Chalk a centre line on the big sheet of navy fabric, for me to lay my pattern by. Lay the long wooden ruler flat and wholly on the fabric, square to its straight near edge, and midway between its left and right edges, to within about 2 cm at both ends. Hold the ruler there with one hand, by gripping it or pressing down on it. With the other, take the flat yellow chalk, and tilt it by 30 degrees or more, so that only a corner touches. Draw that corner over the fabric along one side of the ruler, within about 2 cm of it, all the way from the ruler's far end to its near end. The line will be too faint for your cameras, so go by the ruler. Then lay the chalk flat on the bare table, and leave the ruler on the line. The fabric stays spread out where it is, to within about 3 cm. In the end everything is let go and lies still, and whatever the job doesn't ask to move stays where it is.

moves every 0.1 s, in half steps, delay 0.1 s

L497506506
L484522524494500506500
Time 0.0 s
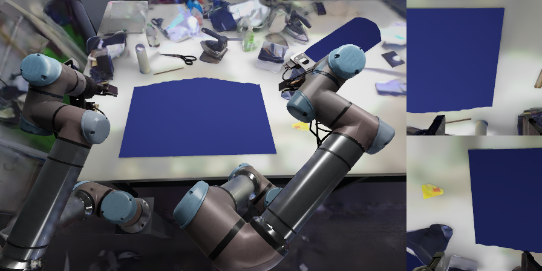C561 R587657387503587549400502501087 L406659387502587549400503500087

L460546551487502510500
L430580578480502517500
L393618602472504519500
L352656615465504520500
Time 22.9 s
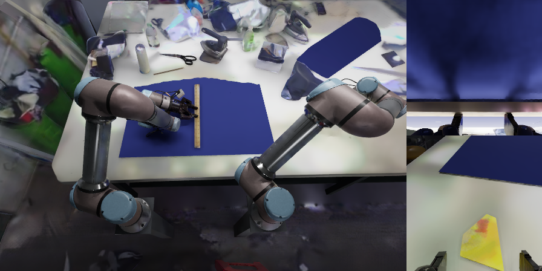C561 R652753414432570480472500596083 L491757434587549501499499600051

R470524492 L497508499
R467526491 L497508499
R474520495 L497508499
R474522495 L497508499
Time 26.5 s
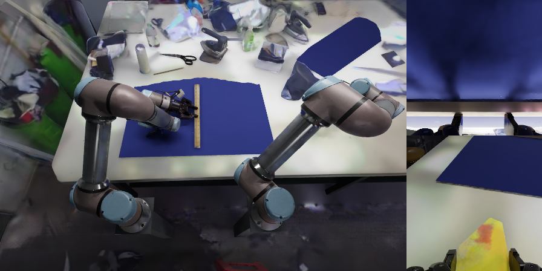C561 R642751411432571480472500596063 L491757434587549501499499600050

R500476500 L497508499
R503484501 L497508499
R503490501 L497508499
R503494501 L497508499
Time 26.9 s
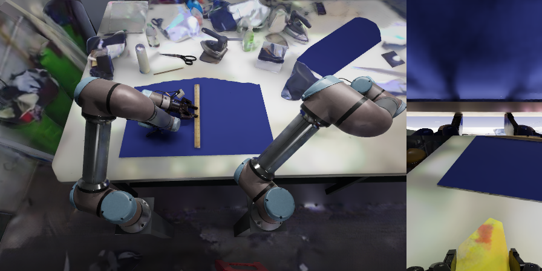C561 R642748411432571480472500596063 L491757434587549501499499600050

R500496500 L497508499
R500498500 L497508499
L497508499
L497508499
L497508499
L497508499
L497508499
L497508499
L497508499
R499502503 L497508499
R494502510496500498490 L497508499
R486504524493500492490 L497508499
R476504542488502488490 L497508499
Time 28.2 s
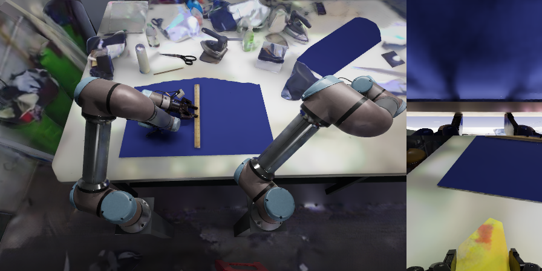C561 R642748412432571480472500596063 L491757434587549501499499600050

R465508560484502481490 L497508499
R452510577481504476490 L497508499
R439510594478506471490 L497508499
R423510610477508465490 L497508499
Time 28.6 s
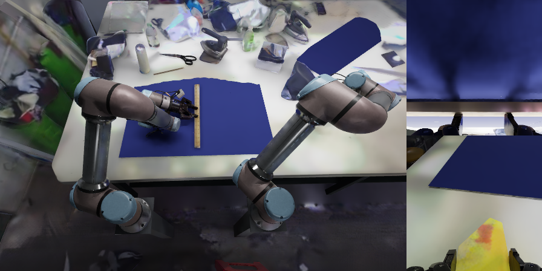C561 R638748418437574477473507596063 L491757434587549501499499600050

R408508624477510460490 L497508499
R392508635476512456490 L497508499
R374506646479514452490 L497508499
R357504651481518448490 L497508499
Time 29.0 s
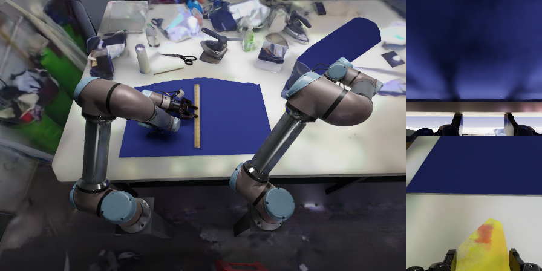C561 R628749432448581471479521596063 L491757434587549501499499600050

R339502657485522446490 L497508499
R320498659489524446490 L497508499
R303494657495526447490 L497508499
R283492652499528447490 L497508499
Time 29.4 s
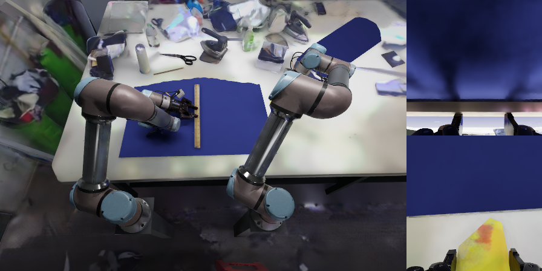C561 R610749451464588469493531595063 L491757434587549501499499600050

R330492614500522461490 L497508499
R318490609506524462490 L497508499
R307486602509526464490 L497508499
R280484603514530464490 L497508499
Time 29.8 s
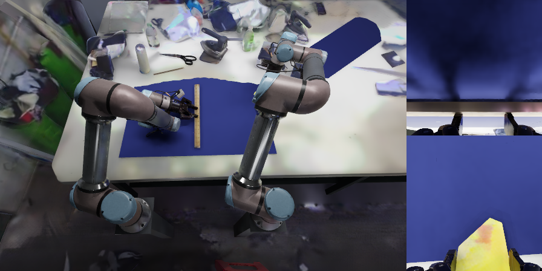C561 R587748466479593472508531595063 L491757434587549501499499600050

R257480600516532465490 L497508499
R308484576514526473490 L497508499
R303482567515526475490 L497508499
R298480558517526478490 L497508499
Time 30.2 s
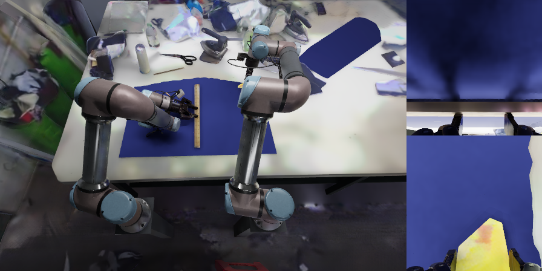C561 R562746478489597479524523594063 L491757434587549501499499600050

R283476553520528479490 L497508499
R275474546522530482490 L497508499
R276474536521530485490 L497508499
R291474527521528488490 L497508499
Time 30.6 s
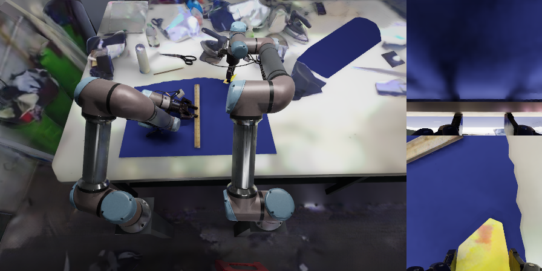C561 R537743485496599488536513592063 L491757434587549501499499600050

R311476518520524491490 L497508499
R338480512518520494490 L497508499
R370484507514516496490 L497508499
R404490503511512498490 L497508499
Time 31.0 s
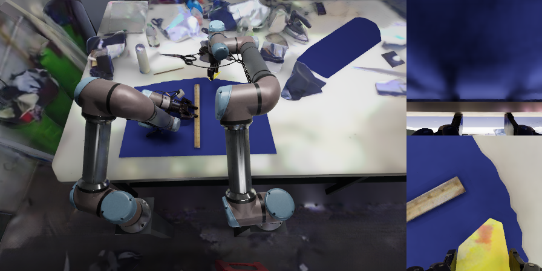C561 R514739487499600496546504589063 L491757434587549501499499600050

R438494501506508499490 L497508499
R463498501 L497508499
R481500499 L497508499
R491502501 L497508499
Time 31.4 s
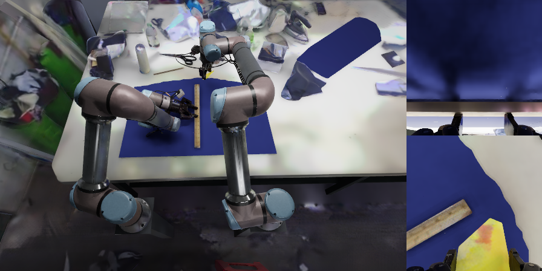C561 R505738488500600500549500587063 L491757434587549501499499600050

R496502500 L497508499
R498502501 L497508499
L497508499
L497508499
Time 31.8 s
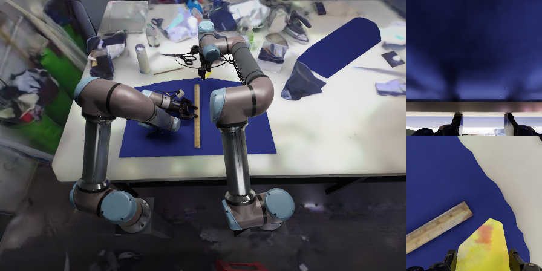C561 R504738488500600500550500587063 L491757434587549501499499600050

L497508499
L497508499
L497508499
L497508499
L497508499
L497508499
R500512500 L497508499
R500524500 L497508499
R498536501 L497508499
R498546501 L497508499
R498550501 L497508499
R498552501 L497508499
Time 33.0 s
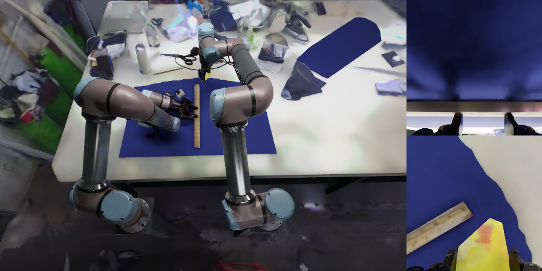C561 R504742488500600500550500587063 L491757434587549501499499600050

R497544499 L497508499
R499538498 L497508499
R498532497 L497508499
R499526494 L497508499
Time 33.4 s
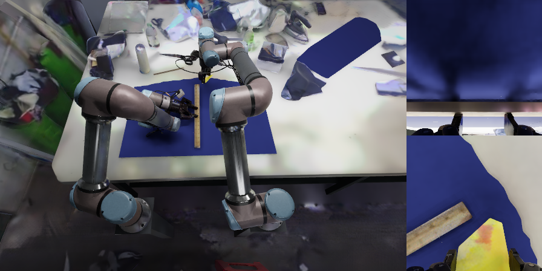C561 R504747488500600500550500587063 L491757434587549501499499600050

R499524491 L497508499
R499520487 L497508499
R498516485 L497508499
R498508480 L497508499
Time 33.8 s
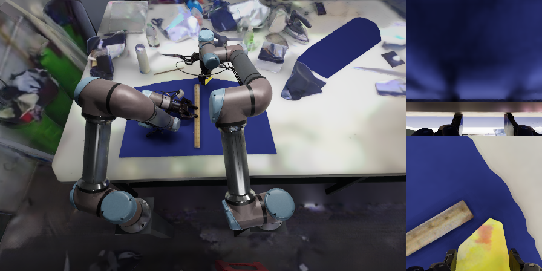C561 R504750487500600500550500587063 L491757434587549501499499600050

R498502476 L497508499
R497500467 L497508499
R497500460499500498490 L497508499
R499500454 L497508499
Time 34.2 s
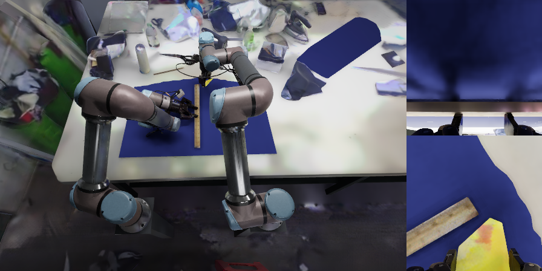C561 R504751484500600500550500587063 L491757434587549501499499600050

R499500452498500497490 L497508499
R498500450 L497508499
R498498450 L497508499
R500498456498500497490 L497508499
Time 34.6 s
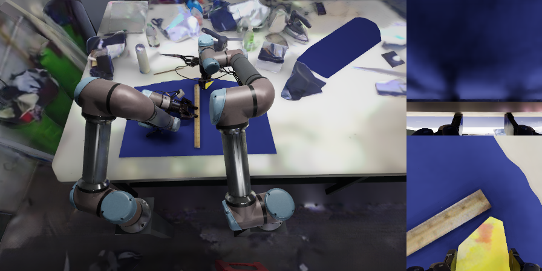C561 R504751479501600499550500587063 L491757434587549501499499600050

R499498454 L497508499
R499498454 L497508499
R498498453498500497490 L497508499
R499498452 L497508499
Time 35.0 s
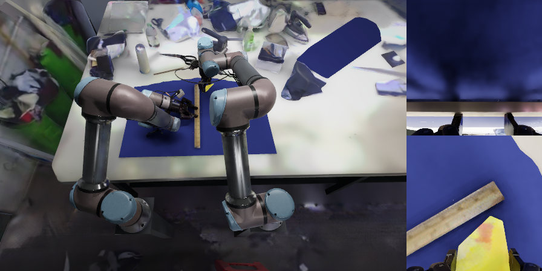C561 R505751474502600498550501587063 L491757434587549501499499600050

R498498450 L497508499
R500498449500500496490 L497508499
R499498454 L497508499
R499498454 L497508499
